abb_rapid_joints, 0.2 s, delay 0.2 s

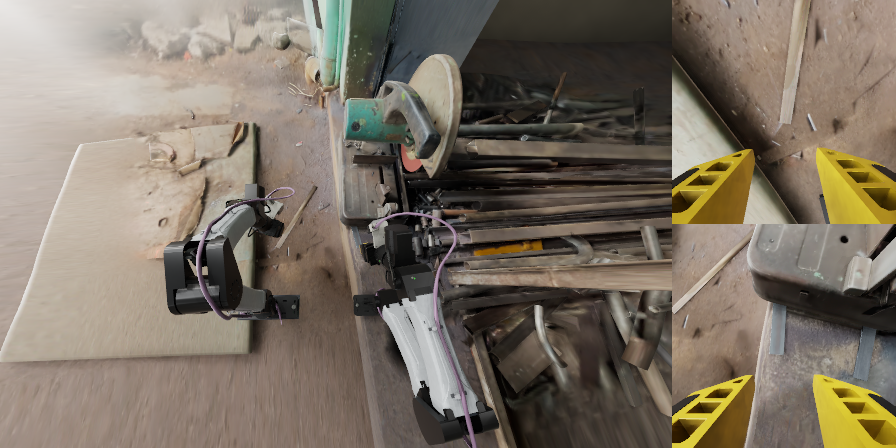R joints 8 40 35 -51 -4 -6, 195 -160 270, 53 15 -83, 27 -96 0, 46. L joints 5 96 52 -40 3 23, 289 215 161, 11 -3 -99, -32 -95 0, 49. Camera 39 -5 886, 35 -5 -94, -2 -100 4
T_ROB_R: MoveAbsJ [8.5,40.4,35.0,-51.3,-4.2,-6.3], vmax, fine, tool0;
T_ROB_R: g_MoveTo 45.5;
T_ROB_L: MoveAbsJ [4.7,95.7,51.8,-40.0,2.7,22.9], vmax, fine, tool0;
T_ROB_L: g_MoveTo 49.0;

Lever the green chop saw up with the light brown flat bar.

T_ROB_R: MoveAbsJ [30.0,42.0,26.5,-36.2,11.4,14.2], vmax, fine, tool0;
T_ROB_R: g_MoveTo 44.5;
T_ROB_L: MoveAbsJ [1.5,116.1,51.5,-24.1,0.6,27.8], vmax, fine, tool0;
T_ROB_L: g_MoveTo 47.7;
